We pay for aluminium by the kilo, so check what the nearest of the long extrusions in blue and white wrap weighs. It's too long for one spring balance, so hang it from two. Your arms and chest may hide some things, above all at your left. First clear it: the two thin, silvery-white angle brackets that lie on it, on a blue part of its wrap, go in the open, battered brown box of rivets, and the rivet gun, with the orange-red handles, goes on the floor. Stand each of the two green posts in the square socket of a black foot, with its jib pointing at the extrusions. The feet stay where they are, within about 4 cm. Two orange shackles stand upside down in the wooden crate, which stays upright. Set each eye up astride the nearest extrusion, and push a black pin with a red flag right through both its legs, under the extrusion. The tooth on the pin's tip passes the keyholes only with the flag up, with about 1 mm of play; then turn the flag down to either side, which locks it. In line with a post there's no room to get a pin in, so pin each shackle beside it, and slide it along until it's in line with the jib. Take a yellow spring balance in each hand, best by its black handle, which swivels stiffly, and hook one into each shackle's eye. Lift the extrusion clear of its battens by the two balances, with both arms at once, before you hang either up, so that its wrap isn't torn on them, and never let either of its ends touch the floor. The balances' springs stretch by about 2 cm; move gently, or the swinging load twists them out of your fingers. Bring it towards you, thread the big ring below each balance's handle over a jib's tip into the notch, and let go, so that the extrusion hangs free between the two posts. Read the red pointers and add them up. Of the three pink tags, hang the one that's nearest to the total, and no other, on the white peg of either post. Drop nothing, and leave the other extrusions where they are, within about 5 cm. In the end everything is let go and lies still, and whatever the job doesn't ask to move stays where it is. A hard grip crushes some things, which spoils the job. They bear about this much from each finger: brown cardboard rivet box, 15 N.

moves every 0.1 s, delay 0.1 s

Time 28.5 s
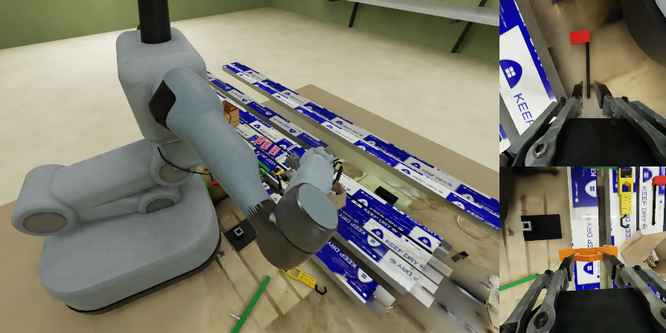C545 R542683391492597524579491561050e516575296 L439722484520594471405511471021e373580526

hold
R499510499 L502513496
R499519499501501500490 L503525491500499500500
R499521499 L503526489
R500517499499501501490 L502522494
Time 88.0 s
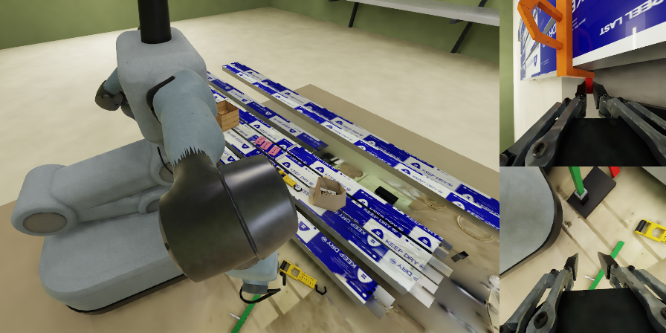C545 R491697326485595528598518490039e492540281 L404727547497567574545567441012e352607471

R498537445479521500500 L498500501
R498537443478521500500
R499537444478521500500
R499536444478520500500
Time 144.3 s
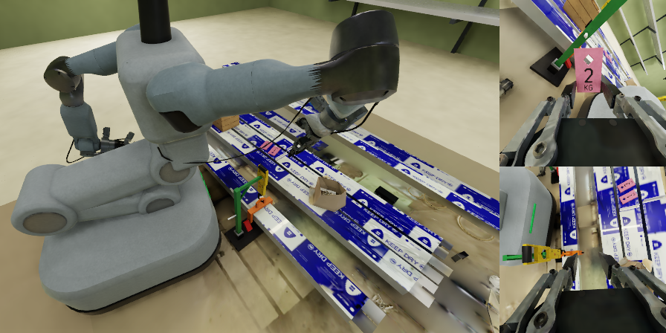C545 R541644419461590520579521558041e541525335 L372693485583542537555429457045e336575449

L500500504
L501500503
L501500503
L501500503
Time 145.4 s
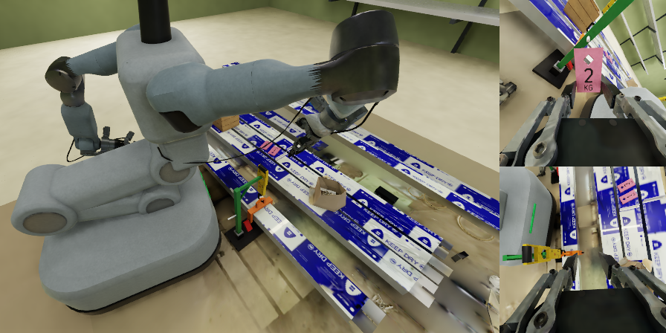C545 R541644419461590520579521558041e541525335 L372693488583542537555429456045e336575450

L501496506
L502496505
L502496506500501501490
L502496506
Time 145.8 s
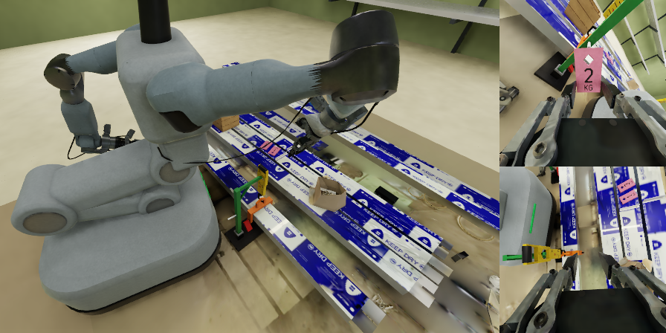C545 R541644419461590520579521558041e541525335 L372692490582543537556430456045e335573452

L502496505
L503498504
L503498506
L504498507
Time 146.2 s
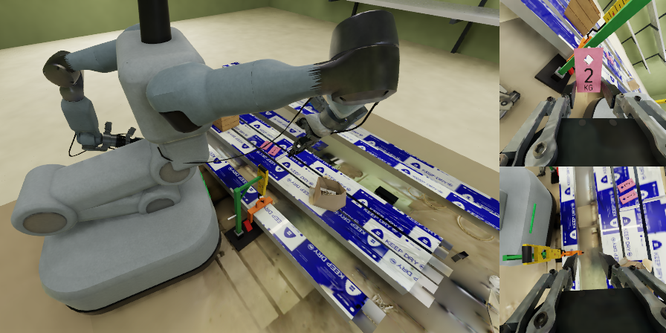C545 R541644419461590520579521558041e541525335 L372691493582544536556430456045e335572453

L504498505
L505499503
L506500503
L507501504
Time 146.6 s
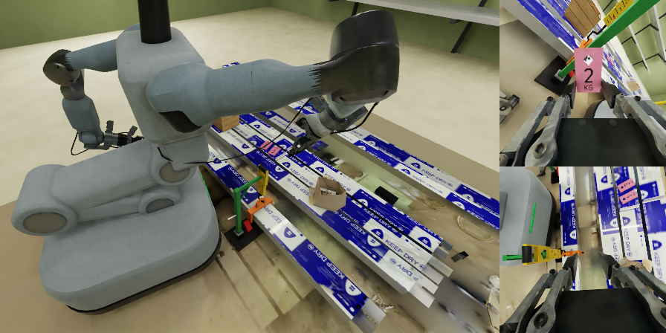C545 R541644419461590520579521558041e541525335 L374690495582544536557431456045e334571455

L507501503
L507501503
L508501503
L508501503
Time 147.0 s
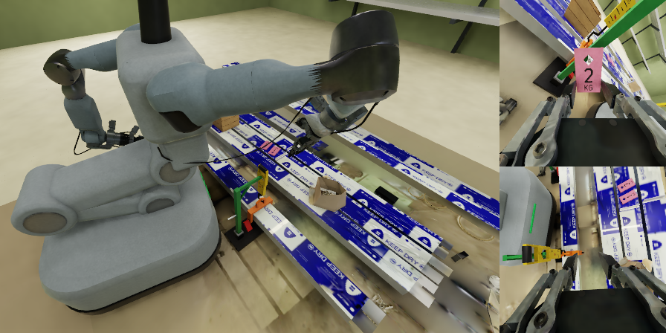C545 R541644419461590520579521558041e541525335 L376691496582544537557431456045e334571455

L508501503
L508501503
L508501503
L508501503
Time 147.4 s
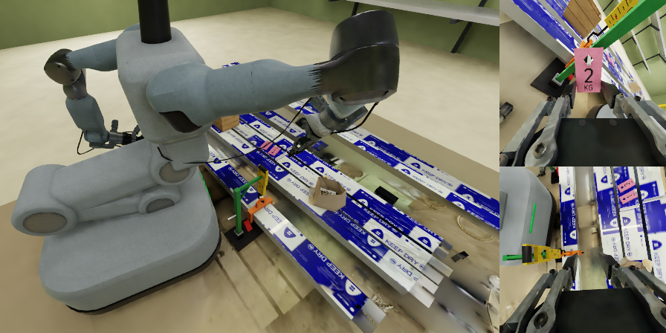C545 R541644419461590520579521558041e541525335 L378691498582544536557431456045e334571456

L508501503e500501496
L505501501e500501496
L503500501
hold
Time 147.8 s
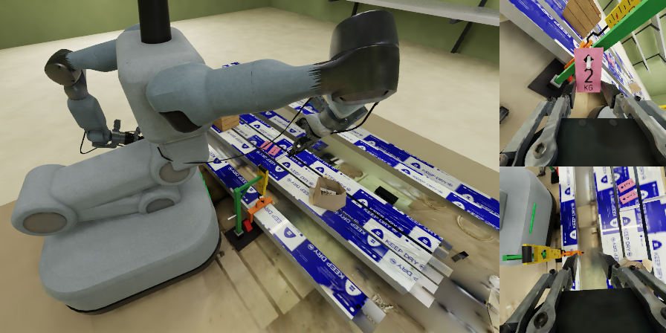C545 R541644419461590520579521558041e541525335 L380692499582544536556430455046e334571456

hold
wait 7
L500500499500500501517
L500500499500500501517
L499499498500501500514
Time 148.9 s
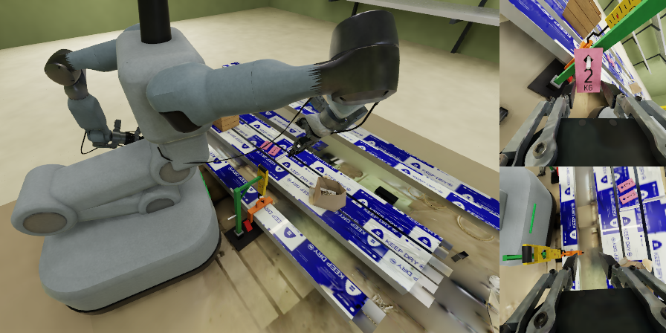C545 R541644419461590520579521558041e541525335 L381692499582544537557431456052e334571456

L499500499
L498501500
hold
hold
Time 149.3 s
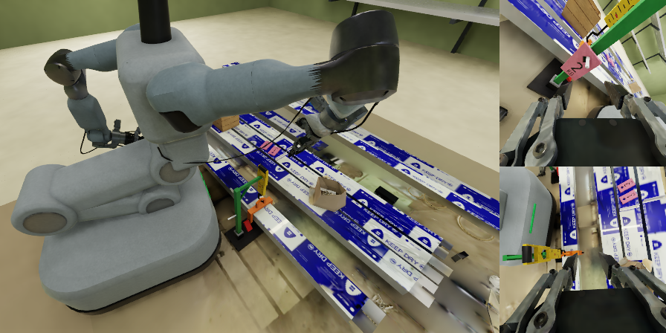C545 R541644419461590520579521558041e541525335 L381692499582544536556431455061e334571456

hold
hold
L488494495
L477487490
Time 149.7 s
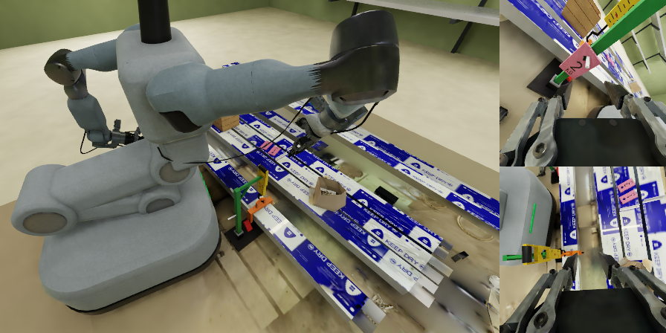C545 R541644419461590520579521558041e541525335 L380691498583543536556430455061e334570456

L469480490
L471474491
L476466492
L480460493
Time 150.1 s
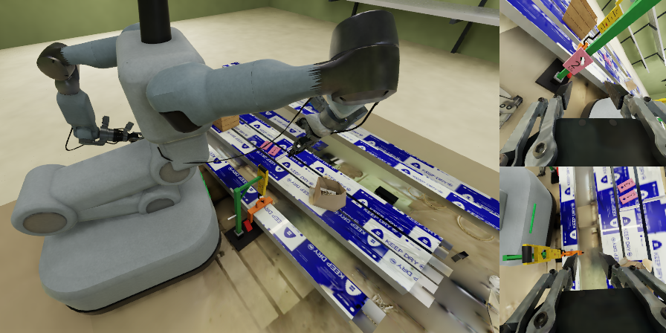C545 R541644419461590520579521558041e541525335 L370682494583544535556431455061e333564453

L491474497
L498491500e500494493
L503498502e501501494
L502499502
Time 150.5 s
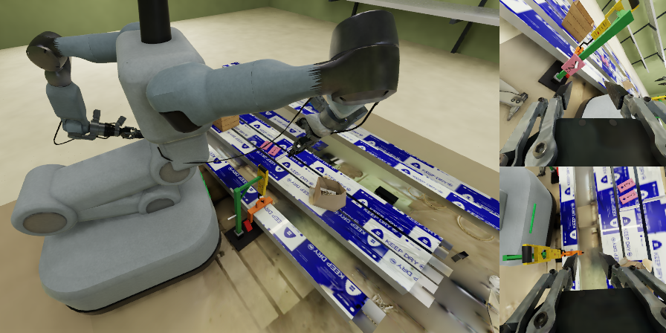C545 R541644419461590520579521558041e541525335 L366674492582544535557431455061e333556451

L502500502
L502500501
hold
hold
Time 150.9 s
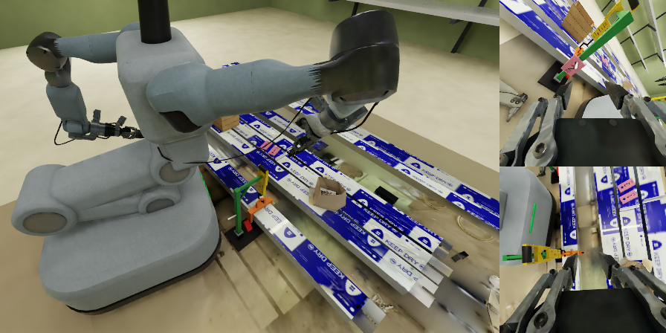C545 R541644419461590520579521558041e541525335 L366674492582544536556431455061e333557451

hold
hold
hold
hold
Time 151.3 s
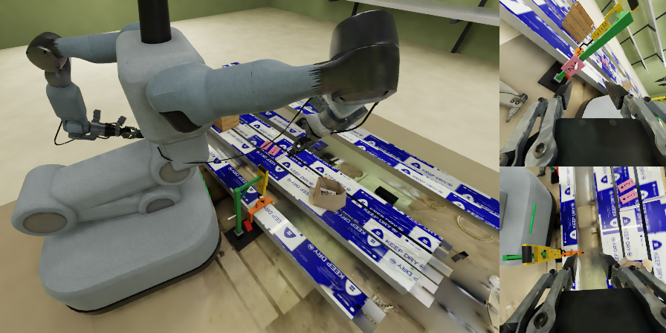C545 R541644419461590520579521558041e541525335 L366674492582544536556431455061e333557451

hold
hold
hold
hold
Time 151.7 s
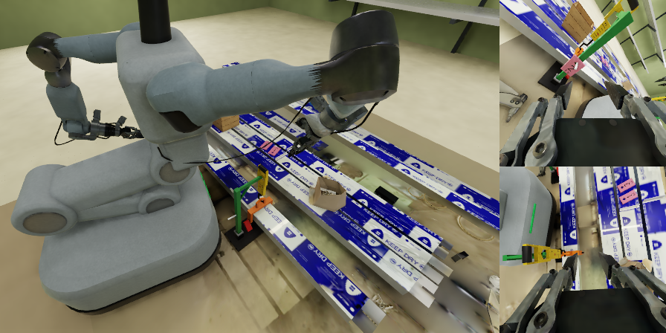C545 R541644419461590520579521558041e541525335 L366674492582544536556431455061e333557451

hold
hold
hold
hold
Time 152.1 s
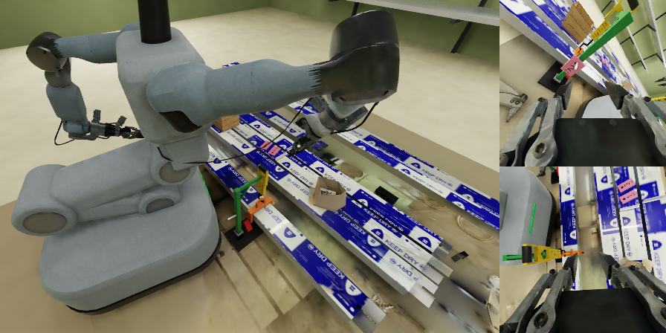C545 R541644419461590520579521558041e541525335 L366674492582544536556431455061e333557451

done
